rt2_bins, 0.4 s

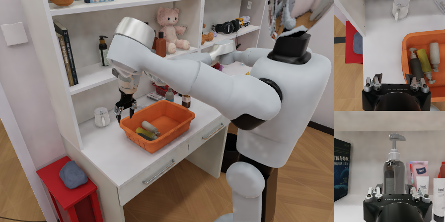R 788 -9 445, 99 -7 9, -7 -100 -1, 55. L 564 199 230, 26 -4 -96, -17 -99 0, 62. Camera -159 778 835, 54 -66 -53, -78 -63 0

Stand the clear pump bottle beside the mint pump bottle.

0 160 124 124 128 128 128 174 128 128 128 128 128 128 104
